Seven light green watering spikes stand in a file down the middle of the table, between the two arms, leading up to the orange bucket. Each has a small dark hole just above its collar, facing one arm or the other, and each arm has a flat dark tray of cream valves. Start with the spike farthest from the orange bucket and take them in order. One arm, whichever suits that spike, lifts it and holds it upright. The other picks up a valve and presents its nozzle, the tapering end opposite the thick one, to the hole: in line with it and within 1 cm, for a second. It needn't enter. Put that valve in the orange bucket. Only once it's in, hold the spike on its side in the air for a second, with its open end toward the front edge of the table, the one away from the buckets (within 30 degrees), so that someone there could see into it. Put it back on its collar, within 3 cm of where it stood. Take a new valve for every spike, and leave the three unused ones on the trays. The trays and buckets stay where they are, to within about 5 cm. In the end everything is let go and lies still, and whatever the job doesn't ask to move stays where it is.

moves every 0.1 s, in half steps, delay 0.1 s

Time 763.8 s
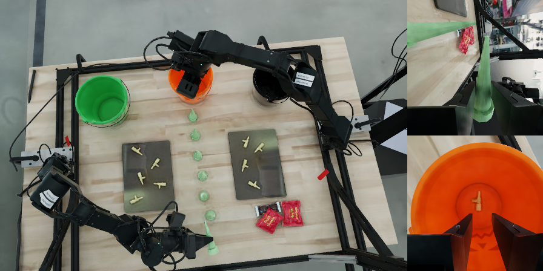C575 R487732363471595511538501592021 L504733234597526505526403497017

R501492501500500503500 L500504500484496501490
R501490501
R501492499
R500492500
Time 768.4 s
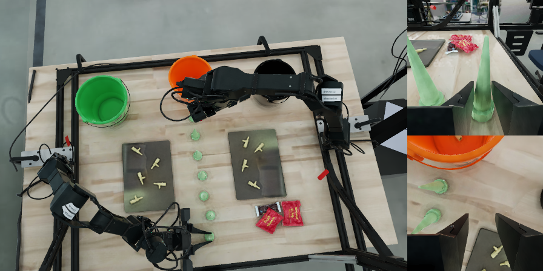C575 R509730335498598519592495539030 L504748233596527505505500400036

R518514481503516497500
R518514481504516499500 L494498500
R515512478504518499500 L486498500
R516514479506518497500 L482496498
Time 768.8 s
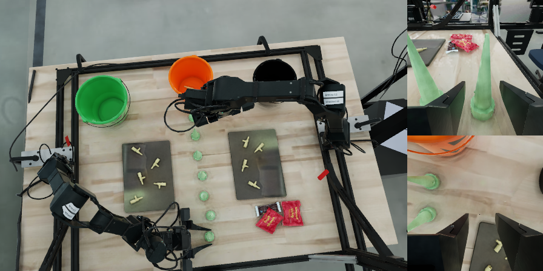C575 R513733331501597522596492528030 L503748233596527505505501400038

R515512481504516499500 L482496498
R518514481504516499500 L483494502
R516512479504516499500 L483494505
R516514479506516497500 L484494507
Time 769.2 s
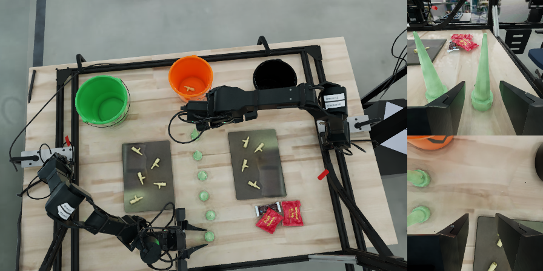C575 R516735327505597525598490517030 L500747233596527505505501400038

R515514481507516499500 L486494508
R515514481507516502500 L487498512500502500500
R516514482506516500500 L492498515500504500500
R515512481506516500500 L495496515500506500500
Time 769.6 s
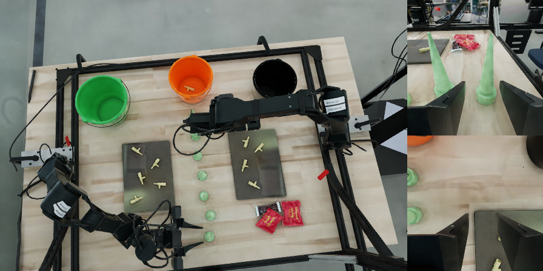C575 R519738323508595529599489506030 L497746235596527504504500400038

R516512479507516499500 L497496517
R516514479508514500500 L497498517501504499500
R516516479508514500500 L497498517501504499500
R518516481507516502500 L497498517500504500500
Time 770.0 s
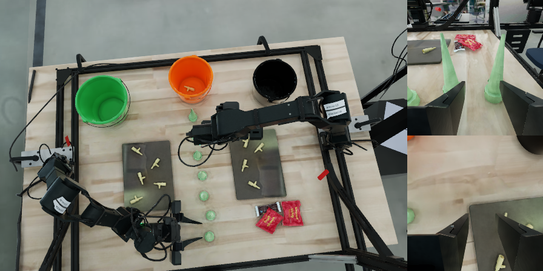C575 R522740319512593534599489495030 L497746239596527502501501400038

R518514481507516502500 L497498517500504500500
R515514481510514502500 L497498517
R515512481510514502500 L498498516500504500500
R509508489504508502500 L500500511
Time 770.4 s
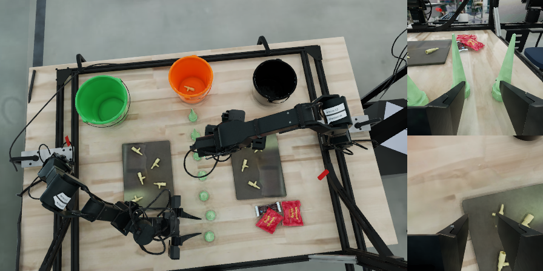C575 R525743315513592538598492484030 L496745242596527500499501400038

R509508489504508502500 L498498510500504500500
R510510488506510500500 L497498511
R510510485506510500500 L500498511
R510508488504508502500 L498498510499502499500
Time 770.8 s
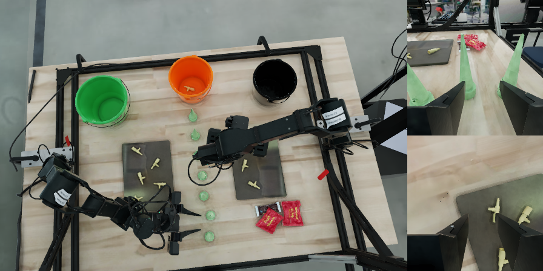C575 R527745313515590540597494478030 L496745244596528498497500400038

R510508490506506503500 L498498510
R510508490506506503500 L500498508501502499500
R506506492506506503500 L500498506
R506506492504506502500 L498500507500502500500
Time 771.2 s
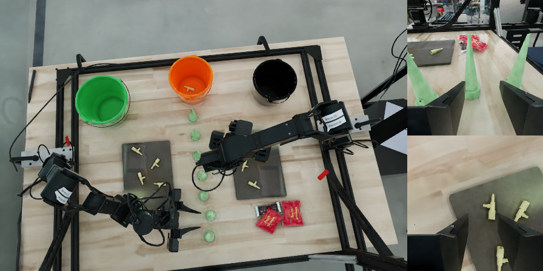C575 R528746311515589543596496474030 L496745246596527497497501400038

R504504493504506502500 L498498507
R507504493 L500498506
R507504493503504500500 L500498506500502500500
R506504495503506500500 L500498506
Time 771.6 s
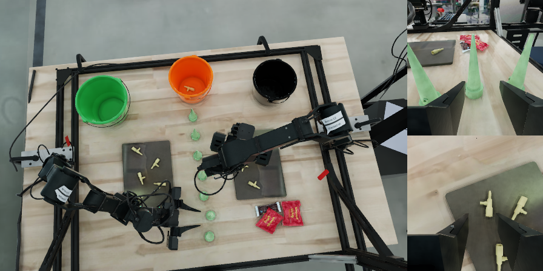C575 R530747310516588544596498471030 L495745247596527496495500400038

R503504494504506502500 L498500504
R503504494 L498498504
R504504493503504503500 L497500506501502499500
R507506493 L500498506
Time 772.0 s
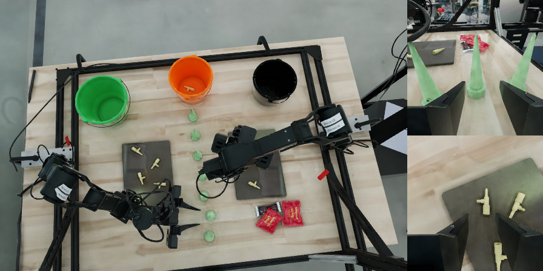C575 R531748309516587546595499468030 L495745248596527495495501400038

R506506495504504502500 L500498506
R504504493504504502500 L500500506
R504504493503504500500 L498500504500502500500
R504504496 L498500504
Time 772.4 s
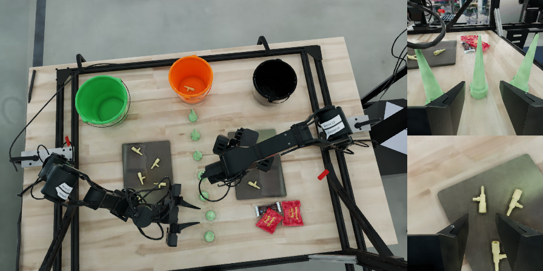C575 R532749307516586547594501465030 L495745249596527494494501400038

hold
hold
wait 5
R500506503 L510502502
R503512506500502500500 L518504499
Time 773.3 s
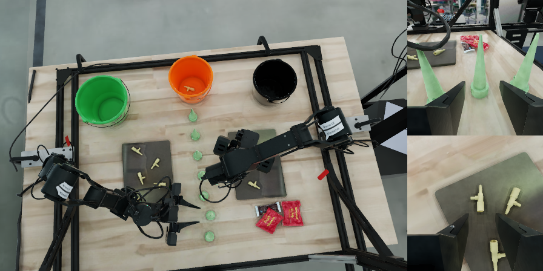C575 R532749307517586547594501465030 L495745250596527494493501400038

R504516510 L524506499
R504516510 L523506498
R504514507 L523504498
R504514507 L523506498
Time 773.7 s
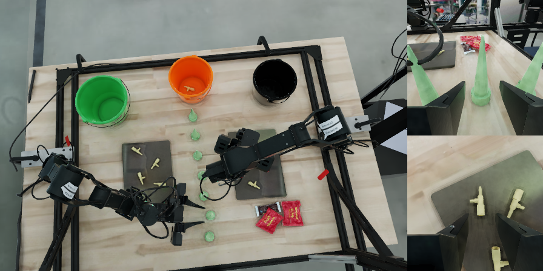C575 R533752309517587547593501463030 L500746250596527494493501400038

R504516510501500499500 L524506499
R503516509 L524506499
R503514509 L520504498
R501512507 L514504498
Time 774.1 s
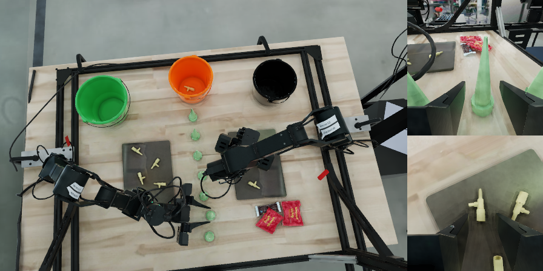C575 R534755310518586547593501463030 L504747250596527494494501400038

R501508504501500501471 L507502499500500500461
R500502503500500500471 L504502499500500500461
R500500503500500500482 L501502499500500500474
R499500501500500500493 L501500499500500500484
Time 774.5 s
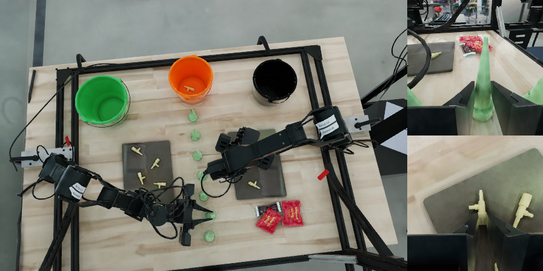C575 R534756311518586548593501463009 L505747249596527494493501400017

R501500501500500500493 L501500501500500500484
R500500500500500500493 L500502500500502500484
R500488500 L500492500
R499476499500496500493 L500480500
R500470500499484501493 L500474500
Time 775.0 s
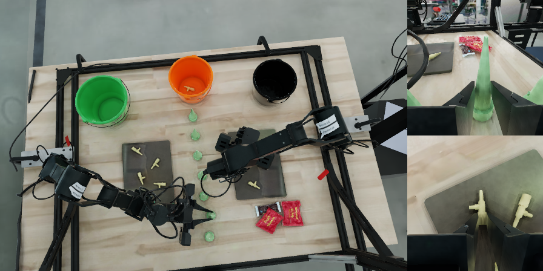C575 R534754311518586548593501463009 L505746249596527493493501400017

R501472501496472501493 L499474501
R500472500496464501493 L499474501
R500472500494462500493 L499476501
R499472501496462501493 L500474500
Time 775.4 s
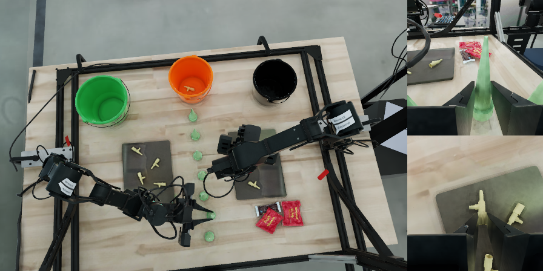C575 R533748311506588547599501485009 L505741249596527493493501400017

R499472501496460501493 L500476500
R500474500497460503493 L500474500
R500472500499462501493 L501474501
R500472500499462501493 L500472500
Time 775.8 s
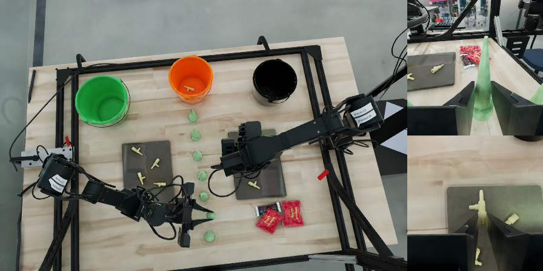C575 R533743310493589544599502513009 L505736249596527493492501400017

R500470500499460501493 L500474500
R500484500499476501493 L500482500
R500496500500492500493 L501492501
hold
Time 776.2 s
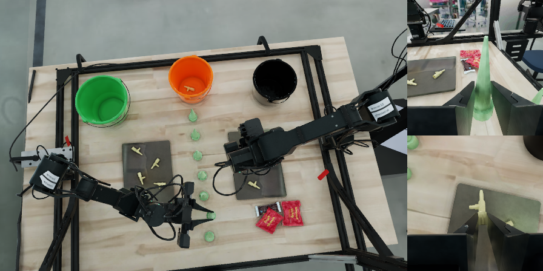C575 R533739310485590542595502530009 L505733249596527493492501400017

hold
hold
R493500493500496500493
R477498472500480503493
R458500441503460503493
